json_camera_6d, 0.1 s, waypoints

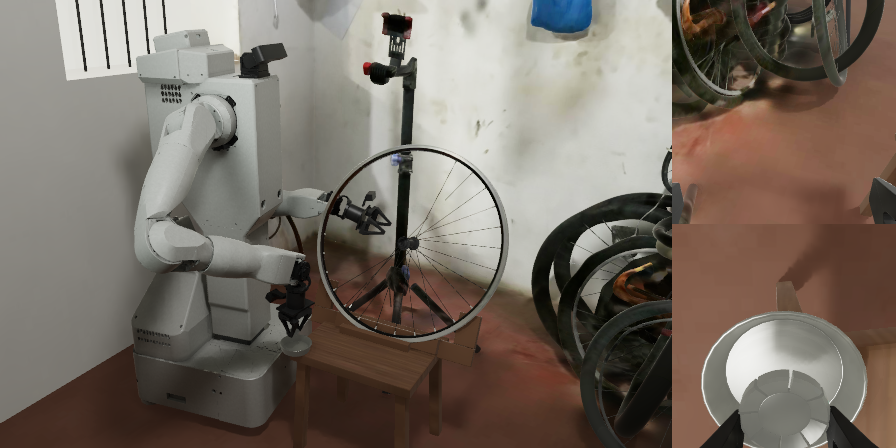R -126 324 1802, -6 92 38, 60 -27 75, 40. L 174 12 2102, 89 41 -18, -34 34 -88, 89. Camera 1353, 0 -94 -34
{"right": {"position": [-0.126, 0.324, 1.802], "rotation": [-0.800, -0.272, 0.535, 0.597, -0.272, 0.755], "gripper": 0.040}, "left": {"position": [0.174, 0.012, 2.102], "rotation": [0.301, -0.843, -0.446, -0.336, 0.344, -0.877], "gripper": 0.089}}

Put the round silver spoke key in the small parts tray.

{"right": {"position": [-0.126, 0.323, 1.800], "rotation": [-0.800, -0.267, 0.538, 0.598, -0.269, 0.755], "gripper": 0.035}, "left": {"position": [0.174, 0.011, 2.099], "rotation": [0.301, -0.843, -0.446, -0.336, 0.344, -0.877], "gripper": 0.089}}
